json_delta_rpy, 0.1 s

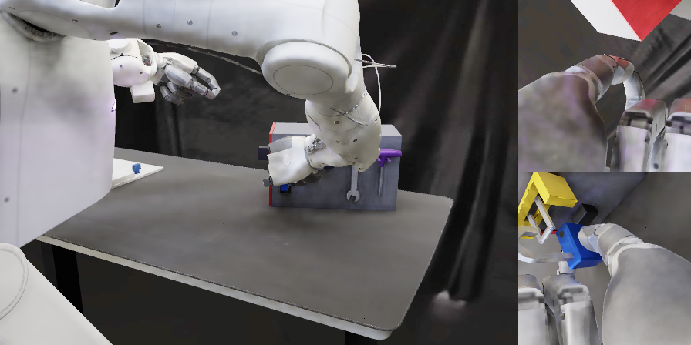R 474 -265 75, 76 40 -51, 39 -91 -13, 12, tips -40 -90 192, -38 -108 192, -23 -77 97, -3 -80 91, 15 -86 82. L 508 -70 242, 22 -76 -61, 94 33 -7, 0, tips -35 95 189, -36 100 189, -20 77 100, 0 78 93, 19 82 85. Camera -416 -695 397, 84 46 -29, 48 -87 0

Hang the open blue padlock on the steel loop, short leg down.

{"right": {"position": {"x": 1.1, "y": 0.7, "z": 0.4}, "grip": 0.00}}
